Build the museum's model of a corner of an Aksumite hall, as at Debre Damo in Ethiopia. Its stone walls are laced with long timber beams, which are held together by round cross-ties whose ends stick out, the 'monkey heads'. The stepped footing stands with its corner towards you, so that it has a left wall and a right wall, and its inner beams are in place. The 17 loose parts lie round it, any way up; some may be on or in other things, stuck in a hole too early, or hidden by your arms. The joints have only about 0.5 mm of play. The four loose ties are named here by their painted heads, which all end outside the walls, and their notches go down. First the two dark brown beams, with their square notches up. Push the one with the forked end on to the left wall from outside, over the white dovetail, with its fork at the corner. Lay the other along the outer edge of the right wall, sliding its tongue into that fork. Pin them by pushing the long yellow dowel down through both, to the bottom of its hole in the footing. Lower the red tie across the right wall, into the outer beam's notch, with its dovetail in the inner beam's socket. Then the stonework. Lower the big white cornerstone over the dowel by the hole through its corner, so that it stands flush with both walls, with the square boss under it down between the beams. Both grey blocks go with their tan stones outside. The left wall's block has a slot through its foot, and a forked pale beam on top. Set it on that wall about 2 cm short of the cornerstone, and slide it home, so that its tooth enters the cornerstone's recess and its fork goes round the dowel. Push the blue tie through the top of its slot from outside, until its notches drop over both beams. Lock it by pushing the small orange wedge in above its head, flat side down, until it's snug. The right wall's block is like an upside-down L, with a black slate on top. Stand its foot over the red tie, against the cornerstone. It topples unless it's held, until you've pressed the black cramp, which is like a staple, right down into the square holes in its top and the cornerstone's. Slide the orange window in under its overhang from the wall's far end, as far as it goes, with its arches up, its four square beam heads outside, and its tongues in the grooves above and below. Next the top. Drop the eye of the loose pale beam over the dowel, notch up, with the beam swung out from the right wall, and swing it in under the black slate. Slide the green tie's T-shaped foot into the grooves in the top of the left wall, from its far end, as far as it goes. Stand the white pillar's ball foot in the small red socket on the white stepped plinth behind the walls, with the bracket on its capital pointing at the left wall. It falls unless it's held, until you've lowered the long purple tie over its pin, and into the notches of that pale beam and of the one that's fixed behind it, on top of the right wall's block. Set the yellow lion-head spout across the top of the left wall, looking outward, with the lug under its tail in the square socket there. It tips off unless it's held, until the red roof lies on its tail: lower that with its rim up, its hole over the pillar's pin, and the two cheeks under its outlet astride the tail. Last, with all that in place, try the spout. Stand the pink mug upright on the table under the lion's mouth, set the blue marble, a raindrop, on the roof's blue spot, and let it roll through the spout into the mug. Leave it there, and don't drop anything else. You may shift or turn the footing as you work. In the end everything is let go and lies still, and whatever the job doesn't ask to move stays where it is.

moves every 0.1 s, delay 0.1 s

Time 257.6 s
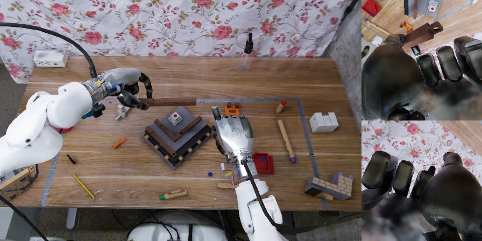C561 R528675350475570566491567426028e605690230 L476664359551585493496511599013e376637269

R529507496486501497500 L478507491513499495490
R526500498491501497500 L479509492509498497490
R526500498491501497500 L479516493508497498490
R531506496487501497500 L483514493512498496490
R529502498490502497500 L486521491510499496490e498527461
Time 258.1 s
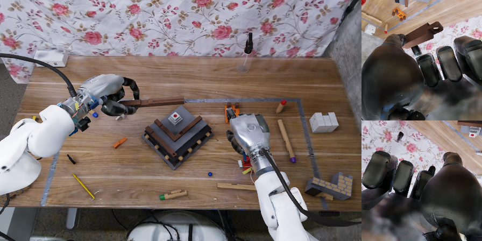C561 R540680347478585548493548412028e613681230 L469661358558581511495491599013e370638253

R531501499491502498500 L487529490511498495490e498529459
R534507497488501499500 L487531492515496493490e500545456
R536506499489502499500 L487533491516495492490e502555456
R537505500490501499500 L488536491516494491490e505563455
R538507498489500500500 L487539492516493490490e508567455
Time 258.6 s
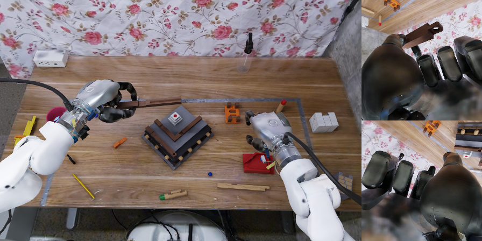C561 R554683345480593531493530405028e617675226 L468665358562575525492474596013e370649243

R542507498488501501500 L487542492514492490490e511563458
R542507498489501501500 L493545493509493489490
R541507498491500501500 L501539495507495490490
R540508498491500501500 L504529499508496492490
R540509497492499502500 L506527501508495491490e518537492
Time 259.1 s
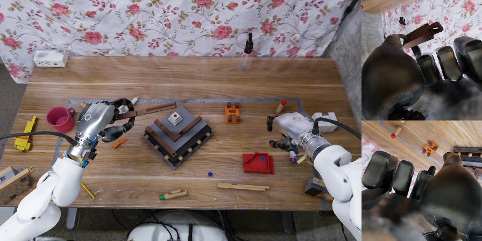C561 R572687342478597513494512401028e618672223 L466679357568556548478454586013e375671232

R540508497493497502500 L507526503507495490490e523540494
R541509496493497502500 L509522505508495490490
R541509496494494502500 L511523505508493489490
R540509496496491501500e507483500 L514527505506492487490
R536507497497492501500e508482501 L514523504504494488490
